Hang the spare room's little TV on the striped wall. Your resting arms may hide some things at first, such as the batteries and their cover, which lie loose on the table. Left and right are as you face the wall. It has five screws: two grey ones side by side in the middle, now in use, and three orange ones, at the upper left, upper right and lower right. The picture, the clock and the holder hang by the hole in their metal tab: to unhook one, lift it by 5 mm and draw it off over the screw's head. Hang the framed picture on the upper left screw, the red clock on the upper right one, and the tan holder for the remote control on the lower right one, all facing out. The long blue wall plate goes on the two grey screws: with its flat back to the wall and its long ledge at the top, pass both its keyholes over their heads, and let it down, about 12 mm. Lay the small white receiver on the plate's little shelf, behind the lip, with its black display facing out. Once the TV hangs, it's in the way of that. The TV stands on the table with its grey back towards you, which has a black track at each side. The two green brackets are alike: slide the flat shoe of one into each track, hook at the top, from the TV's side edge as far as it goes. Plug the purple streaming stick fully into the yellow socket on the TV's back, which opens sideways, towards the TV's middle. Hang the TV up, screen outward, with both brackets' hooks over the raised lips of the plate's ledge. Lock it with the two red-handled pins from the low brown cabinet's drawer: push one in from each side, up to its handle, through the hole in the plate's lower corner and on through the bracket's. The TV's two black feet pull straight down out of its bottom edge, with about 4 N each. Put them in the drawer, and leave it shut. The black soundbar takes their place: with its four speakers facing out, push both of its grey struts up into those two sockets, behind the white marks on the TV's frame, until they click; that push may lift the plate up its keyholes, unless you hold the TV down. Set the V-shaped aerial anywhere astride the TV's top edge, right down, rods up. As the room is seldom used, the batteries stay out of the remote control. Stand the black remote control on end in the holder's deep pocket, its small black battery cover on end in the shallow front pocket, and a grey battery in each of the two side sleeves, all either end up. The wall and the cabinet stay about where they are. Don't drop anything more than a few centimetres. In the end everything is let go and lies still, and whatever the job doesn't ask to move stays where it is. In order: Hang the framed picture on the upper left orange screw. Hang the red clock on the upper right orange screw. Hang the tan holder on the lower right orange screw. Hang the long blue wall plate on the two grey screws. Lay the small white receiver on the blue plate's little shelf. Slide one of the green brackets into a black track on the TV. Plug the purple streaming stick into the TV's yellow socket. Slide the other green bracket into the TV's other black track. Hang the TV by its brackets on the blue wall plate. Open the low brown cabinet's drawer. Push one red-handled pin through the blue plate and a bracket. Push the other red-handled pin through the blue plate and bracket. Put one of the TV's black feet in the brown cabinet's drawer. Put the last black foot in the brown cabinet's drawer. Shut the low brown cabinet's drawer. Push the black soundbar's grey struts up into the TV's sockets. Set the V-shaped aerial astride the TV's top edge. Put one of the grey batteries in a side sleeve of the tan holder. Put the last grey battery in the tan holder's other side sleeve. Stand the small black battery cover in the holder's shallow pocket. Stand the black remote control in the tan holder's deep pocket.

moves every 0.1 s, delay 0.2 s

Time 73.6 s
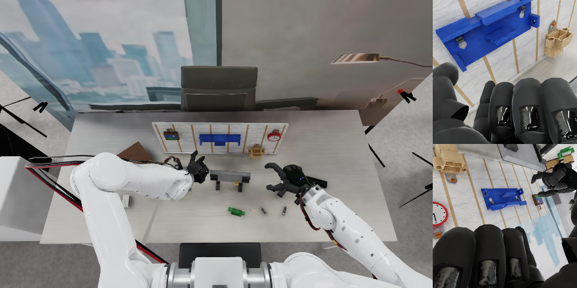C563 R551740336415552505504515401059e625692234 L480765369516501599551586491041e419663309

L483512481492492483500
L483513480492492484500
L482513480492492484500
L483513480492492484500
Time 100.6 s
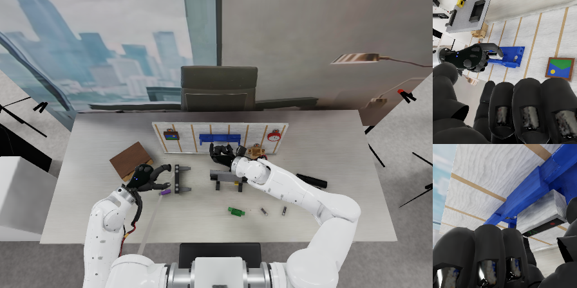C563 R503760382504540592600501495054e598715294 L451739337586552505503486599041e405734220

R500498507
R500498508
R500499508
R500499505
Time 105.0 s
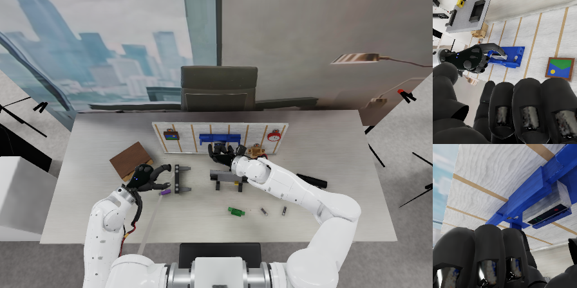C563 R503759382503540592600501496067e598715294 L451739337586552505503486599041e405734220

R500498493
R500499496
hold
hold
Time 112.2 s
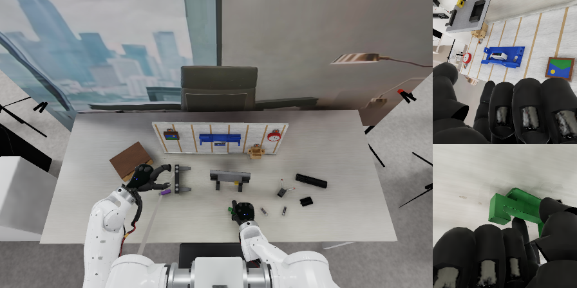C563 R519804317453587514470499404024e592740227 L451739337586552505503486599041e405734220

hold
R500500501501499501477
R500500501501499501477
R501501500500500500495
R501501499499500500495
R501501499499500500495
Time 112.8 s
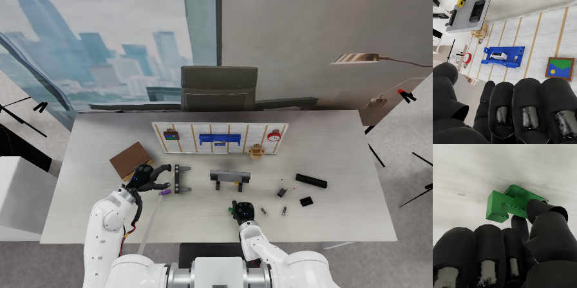C563 R519804318452587515471500404008e592740227 L451739337586552505503486599041e405734220

hold
hold
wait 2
R500489500 L513505504500500503483
R500478500 L527511507499501506483
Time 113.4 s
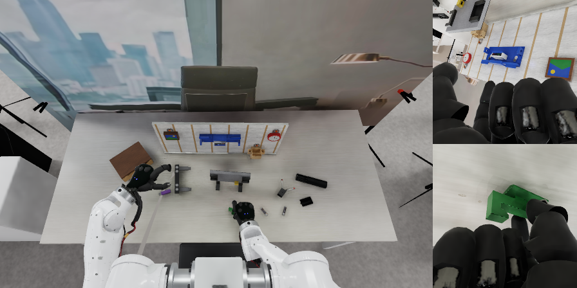C563 R519804318452587514471500404008e593740227 L451739337586552505503486599041e405735221

R499479501 L525506504499502503495
R499484500502499499495 L525506504499501504500
R501485500502498498495 L529510507499500506500
R499483499503497498495 L537510506499501506500
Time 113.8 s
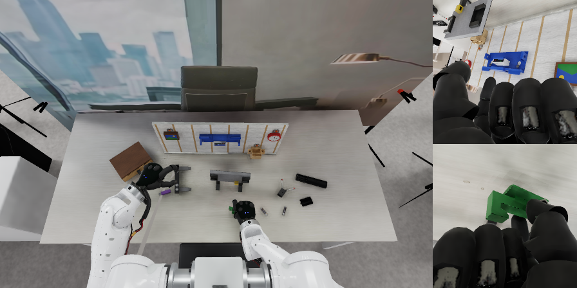C563 R520798318453587514471500404008e595738228 L459744340581559504504488599025e406737224

R499489500502498499495 L524505504500501503500
R500494498502497497495 L524504503500502503500
R502494498504495495495 L529510507499501506500
R501493498505494495495 L537511507498501506500
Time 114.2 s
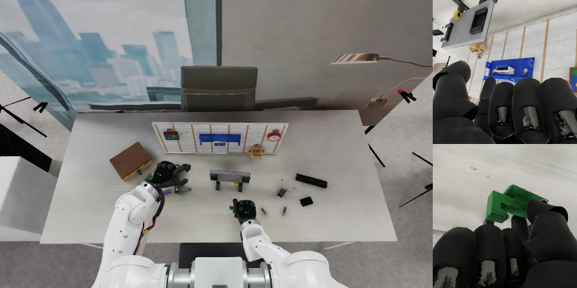C563 R520794317456588515474503404008e597737228 L469747342576564503505489599025e408740229

R500495499503495497495 L525505504
R500494499503495496495 L525505504499501503500
R502492499505493493495e506495500 L529511507499500506500
R502492497506492492495e508493500 L537511507499501506500
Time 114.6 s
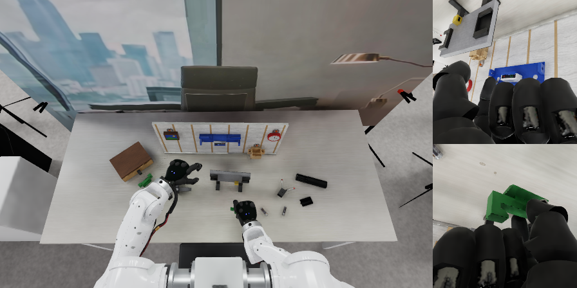C563 R522793317462591517482510402008e600735229 L480752345570572502506492599025e412743236

R502496497503495496495 L524506504499501503500
R501496497503495496495 L525505504499502503500
R502493497505493493495 L529511507498501506500
R502493496506492492495 L537511507498501506500
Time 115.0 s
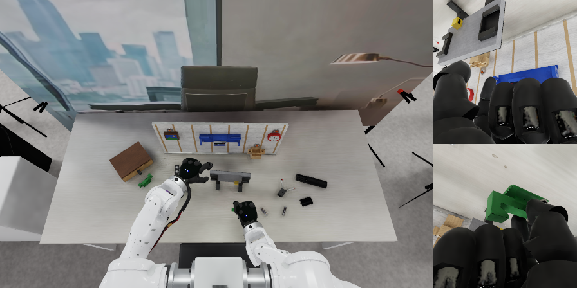C563 R523791316469593520491518402008e603732230 L490756347564577500507494600025e417746244

R501495498504495496495 L525506504499501503500
R501495498503494495495 L525506504499501503500
R502492497505492493495 L529511507499500506500
R503492497506492493495 L535510506498501505500
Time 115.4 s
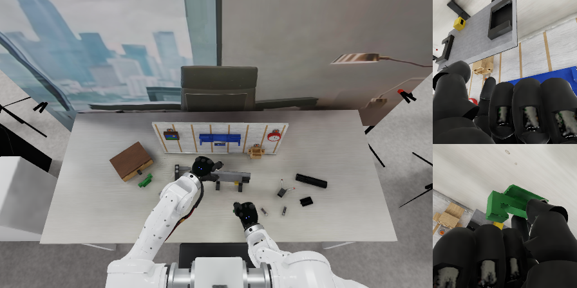C563 R525789315475594523500523403008e606730231 L500760349559581498508496600025e423749250

R504492496507490491495 L533509505498501505500
R505491496508488488495 L530509506499501505500
R506492497508488488495 L520505503499501503500
R506492498508488488495 L508501501
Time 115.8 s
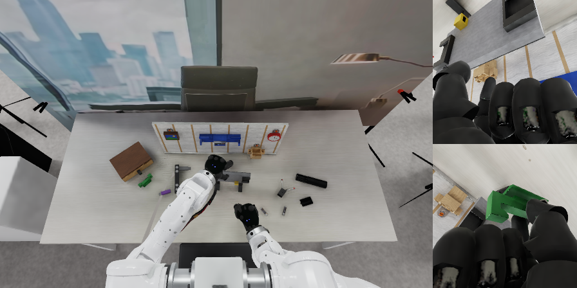C563 R527786314486594530519532407008e610725233 L513765352550586497509499600025e432750258

R505492500508488488495
R506493501508488488495
R506494503509488488495
R506494505509488488495
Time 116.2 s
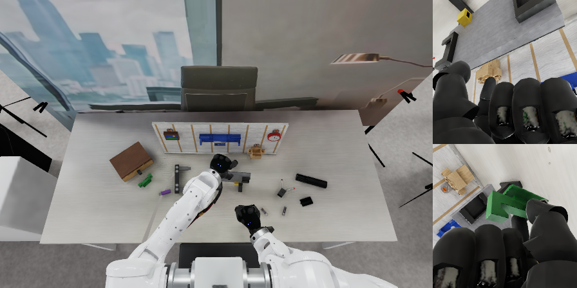C563 R530784313497592540540537417008e615720236 L514765353550587496509500600025e434750260

R507496507508489487495
R507496508508489487495
R507497510509488488495
R507498511509488488495
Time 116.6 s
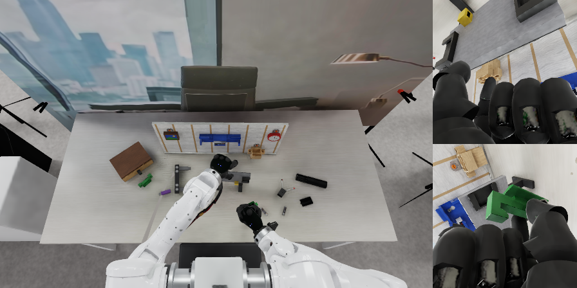C563 R533782316506586551560538430008e618716239 L514765353550587496509500600025e434750260

R508499514508488487495
R507499515508488487495
R508498518509489487495
R508499519509489487495
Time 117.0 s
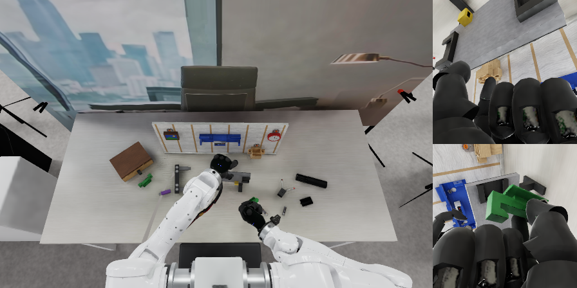C563 R535782321511577563578533446008e620713242 L515765353550587496509500600025e434750260

R508499520509489488495
R508499520509489488495
R508499520509488487495
R508499520509488487495
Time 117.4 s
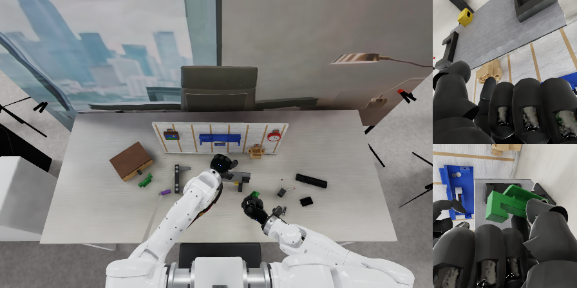C563 R538782327512568572589525462008e621711245 L515765353550587496509500600025e434750260

R508499519509489488495
R508499519509490488495
R506500517507492490495
R503500515505494493495
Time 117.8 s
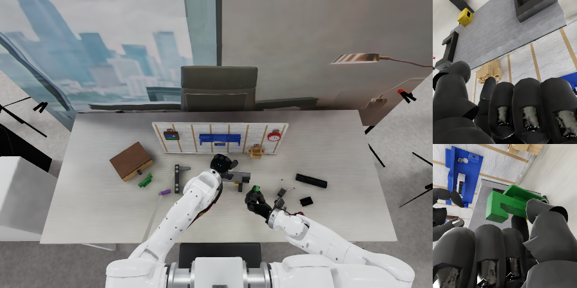C563 R541782334510554583598509482008e621711248 L515765353550587496509500600025e434750260

R500500510503496496495
R498501508
R496502507
R496502506501499500495
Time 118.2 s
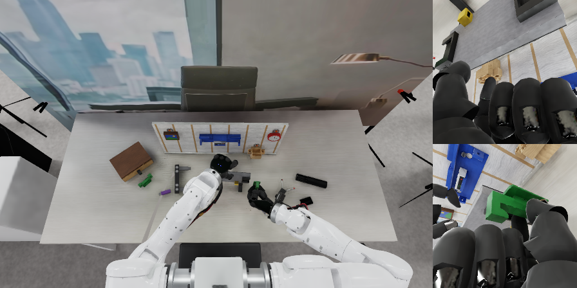C563 R542783339509550586599503488008e620712250 L515765353550587496509500600025e434750260

R496503506
R495503506500499499495
R495502506
R496501504
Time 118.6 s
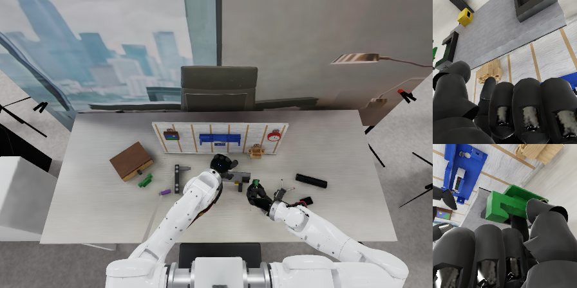C563 R542784341509549587599502488008e619714251 L515765353550587496509500600025e434750260

R498500501
R498500499
hold
hold
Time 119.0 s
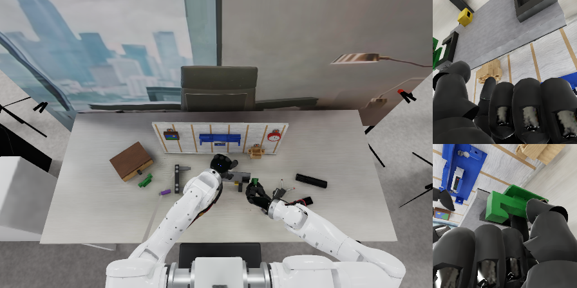C563 R541785342509549587599502489008e618716251 L515765353550587496509500600025e434750260

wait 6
L500506500
L500510500
L500512498
L499509498
L499508499
L499508500
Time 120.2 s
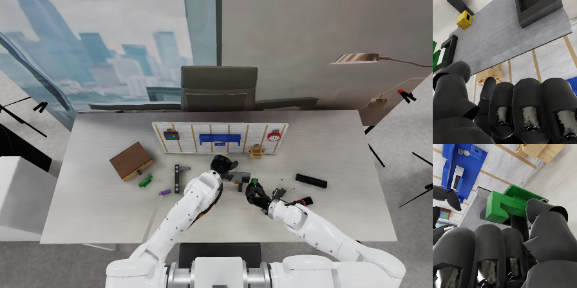C563 R541784342509549587599502489008e618716251 L515768353550587496509499600025e434750259

L499509499
L499509499
L499508499
L499505499
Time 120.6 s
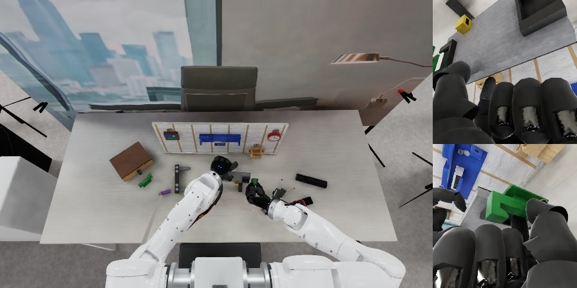C563 R541784342509549587599502489008e618716251 L515771353550586496509499600025e434750259

L499502499
hold
hold
L499501500501501500475
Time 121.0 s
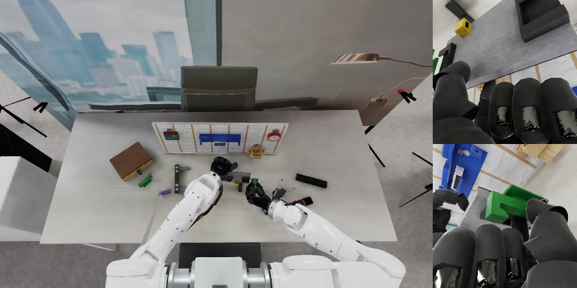C563 R541784342509549587599502489008e618716251 L515772353550587496509500600025e434750258

L500500500501501500475
L499501500500500500491
L500501500500500500491
L500500500500500500491
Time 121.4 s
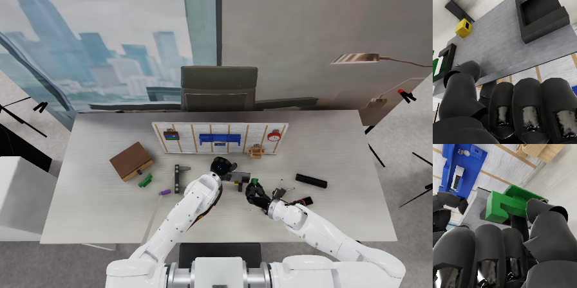C563 R541784342509549587599502489008e618716251 L515772353550587496509499600012e434750258

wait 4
R499500501501500501495
R498501501
R498502501
R498501501
R497500501
R496500501
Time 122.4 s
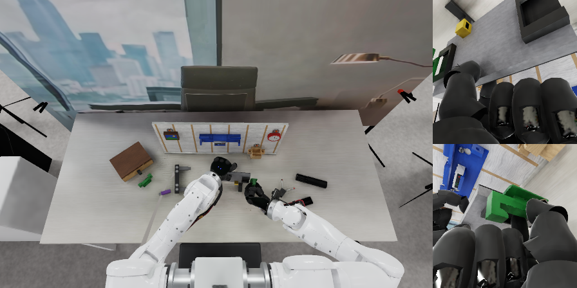C563 R539785342508549587599503489008e618717252 L515772353550587496509499600012e434750258

R495499501
R494499502
R496499501
R498499500
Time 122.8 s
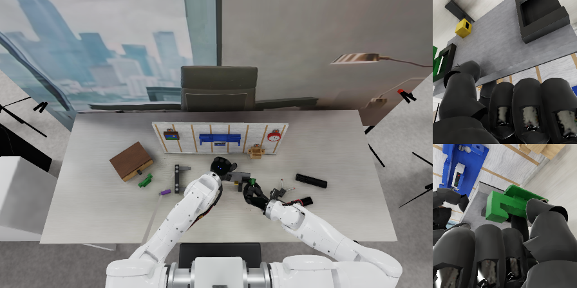C563 R538785343508549587599503489008e617718252 L515772353550587496509499600012e434750258

hold
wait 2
R497500501
R494500501500501501495
R494500501
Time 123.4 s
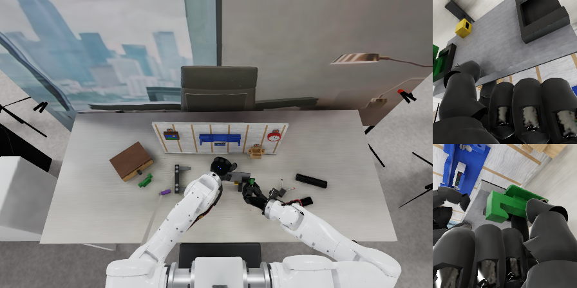C563 R537785343508549587599503489008e617718252 L515772353550587496509499600012e434750258

R494500501
R493500501
R494500501
R494499501
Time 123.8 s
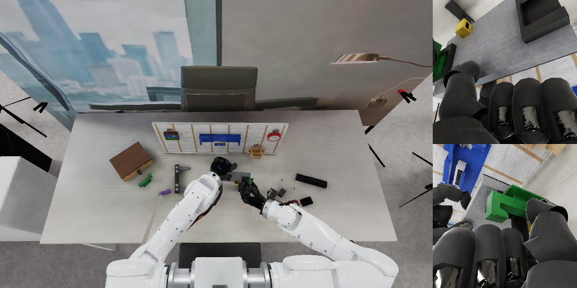C563 R535785343509549587599503488008e616720252 L515772353550587496509499600012e434750258

R493499501
R493499501
R493500501
R493500501e499501506
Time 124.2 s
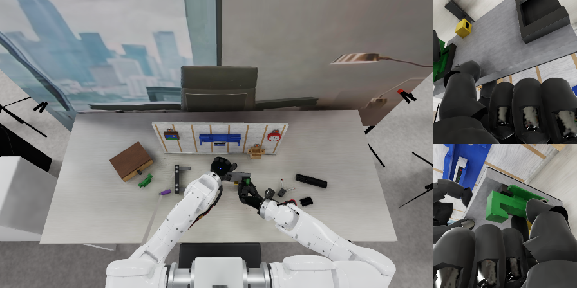C563 R532785343509549587599503488008e615721253 L515772353550587496509499600012e434750258

R494500501e500499507
R497500501
R500500500
L502500498
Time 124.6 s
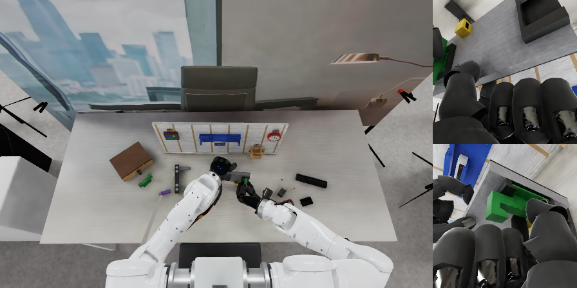C563 R530785344509549587599503488008e614722254 L514772353550587497509499600012e434750258

L502500498
L501500499
hold
R499500500500500500518
R499500500500500500518
R500500500500500500511
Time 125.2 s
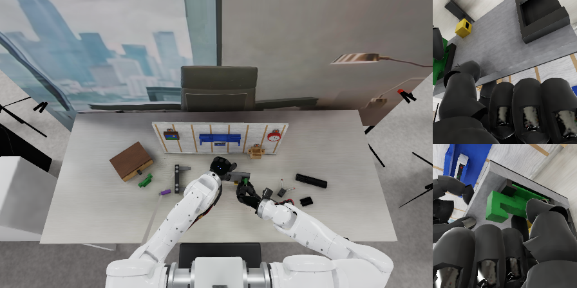C563 R531785344509549587599504488009e614721255 L514772353550587497509499600012e434750258

hold
hold
hold
hold
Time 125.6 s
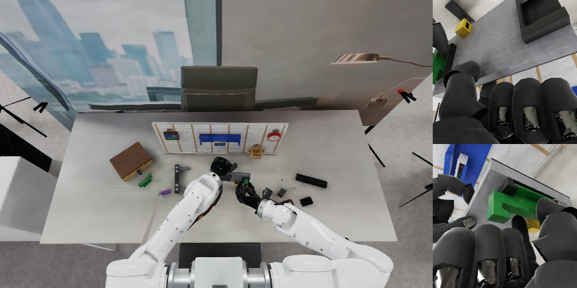C563 R530785344509549587599504488021e614721254 L515772352550587496510499600012e434750258

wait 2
R499500494
R498500488
R498502488
R499502490
R499501491
R498501490
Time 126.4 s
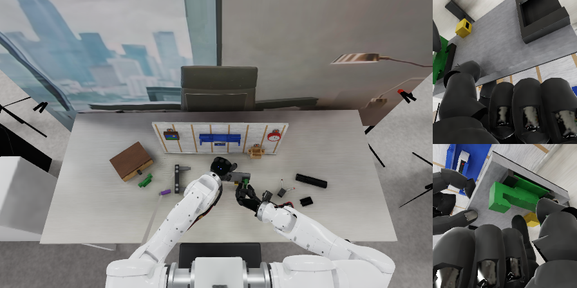C563 R530785340509548587599503488021e615721253 L515772352550587496510499600012e434750258

R498501490
R498501491
R498501491
R499500492e503495503
